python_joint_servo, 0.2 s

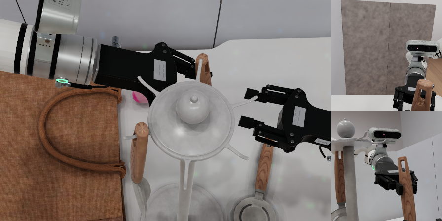R joints 29 96 -119 -42 -19 -74 58, 388 -65 259, 33 94 4, 94 -33 -4, 40. L joints -62 -89 -63 -23 -142 89 281, 403 5 305, -8 -94 -33, -100 7 4, 22. Camera 112 71 774, 48 -3 -88, -7 -100 0
right.servo_j([0.501, 1.684, -2.072, -0.726, -0.330, -1.298, 1.004])
right.gripper.move(0.040)
left.servo_j([-1.074, -1.545, -1.095, -0.394, -2.482, 1.548, 4.904])
left.gripper.move(0.022)

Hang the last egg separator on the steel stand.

right.servo_j([0.390, 1.617, -2.092, -0.873, -0.332, -1.198, 1.065])
right.gripper.move(0.042)
left.servo_j([-1.092, -1.487, -1.079, -0.355, -2.457, 1.597, 4.935])
left.gripper.move(0.000)
